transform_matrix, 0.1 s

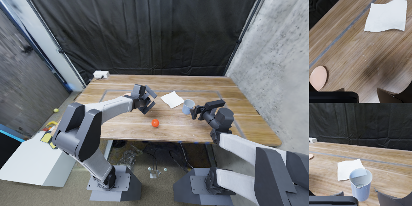R 368 -230 119, 95 28 -15, 28 -96 -2, 74. L 417 123 82, 67 -22 -71, -61 -71 -35, 73. Camera -57 23 636, 68 2 -73, 3 -100 0
right matrix: 0.152 0.282 0.947 0.368 0.029 -0.959 0.281 -0.230 0.988 -0.015 -0.154 0.119; gripper: 0.074
left matrix: 0.428 -0.609 0.668 0.417 -0.667 -0.711 -0.221 0.123 0.610 -0.351 -0.710 0.082; gripper: 0.073

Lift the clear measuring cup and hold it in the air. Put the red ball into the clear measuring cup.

right matrix: 0.098 0.308 0.946 0.369 0.031 -0.951 0.306 -0.229 0.995 0.000 -0.103 0.117
left matrix: 0.512 -0.597 0.618 0.377 -0.601 -0.763 -0.240 0.104 0.615 -0.248 -0.749 0.095; gripper: 0.074
